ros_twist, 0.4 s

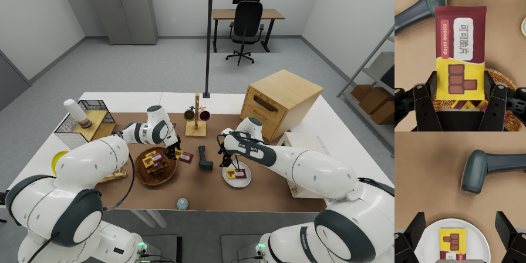R 409 -108 131, -4 38 -93, 100 2 -4, 87. L 434 148 156, -10 -21 -97, -95 31 3, 66. Camera -81 17 964, 65 1 -76, 1 -100 -1

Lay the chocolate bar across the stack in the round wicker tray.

right_twist: {linear: {x: -0.013, y: -0.113, z: -0.077}, angular: {x: -0.04, y: 0.00, z: 0.01}}
right_gripper: {position: 0.088}
left_twist: {linear: {x: 0.024, y: 0.113, z: -0.009}, angular: {x: -0.05, y: 0.02, z: -0.46}}
left_gripper: {position: 0.026}
